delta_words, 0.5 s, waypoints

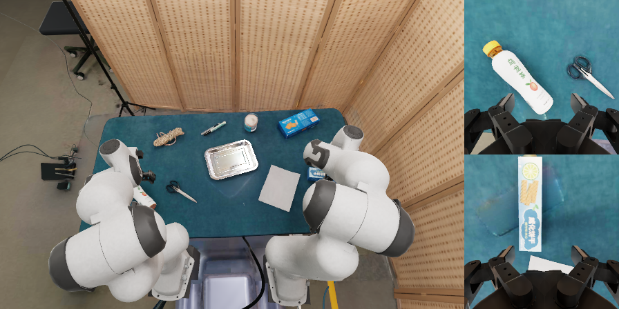R 412 1061 472, 1 100 0, -9 0 -100, 85. L -421 1051 410, 0 100 -1, 99 0 12, 85. Camera 1203, -1 88 47, 100 1 0

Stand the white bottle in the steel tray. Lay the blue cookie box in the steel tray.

R right 61 down 60 away 21 cw 1 L left 54 down 53 near 2 tipaway 1 ccw 35
